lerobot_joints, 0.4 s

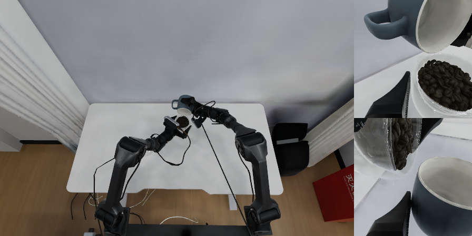R joints 15 135 -95 -73 -40 -50, 544 -17 250, 53 79 -32, -1 38 93, 93. L joints -24 136 -67 18 -52 -8, 477 6 178, 73 -64 -25, -65 -76 4, 97. Camera -90 18 1178, 51 2 -86, -1 -100 -2
{"right_j1.pos": 15.3, "right_j2.pos": 135.4, "right_j3.pos": -94.9, "right_j4.pos": -72.9, "right_j5.pos": -39.9, "right_j6.pos": -50.0, "right_grip.pos": 94, "left_j1.pos": -24.3, "left_j2.pos": 136.4, "left_j3.pos": -67.5, "left_j4.pos": 18.0, "left_j5.pos": -52.1, "left_j6.pos": -8.5, "left_grip.pos": 98}

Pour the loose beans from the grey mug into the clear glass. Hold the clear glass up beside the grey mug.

{"right_j1.pos": 16.1, "right_j2.pos": 132.0, "right_j3.pos": -92.9, "right_j4.pos": -73.6, "right_j5.pos": -34.9, "right_j6.pos": -37.2, "right_grip.pos": 52, "left_j1.pos": -24.3, "left_j2.pos": 136.4, "left_j3.pos": -67.5, "left_j4.pos": 18.0, "left_j5.pos": -52.1, "left_j6.pos": -8.5, "left_grip.pos": 57}
